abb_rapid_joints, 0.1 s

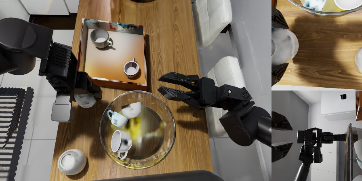R joints -37 -62 74 -99 109 44 -50, 367 -79 215, 9 95 31, -100 10 0, 27. L joints -109 50 -123 -107 -14 -34 -59, 381 176 60, 0 -5 -100, 3 100 -5, 74. Camera 146 8 714, 37 -1 -93, -1 -100 1
T_ROB_R: MoveAbsJ [-36.5,-62.4,74.3,-99.3,109.0,44.2,-50.2], vmax, fine, tool0;
T_ROB_R: g_MoveTo 27.1;
T_ROB_L: MoveAbsJ [-109.3,49.6,-122.6,-106.6,-13.9,-33.8,-59.4], vmax, fine, tool0;
T_ROB_L: g_MoveTo 74.0;

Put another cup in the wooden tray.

T_ROB_R: g_MoveTo 27.6;
T_ROB_L: MoveAbsJ [-106.8,49.1,-122.4,-106.6,-15.7,-32.5,-60.6], vmax, fine, tool0;
T_ROB_L: g_MoveTo 33.3;
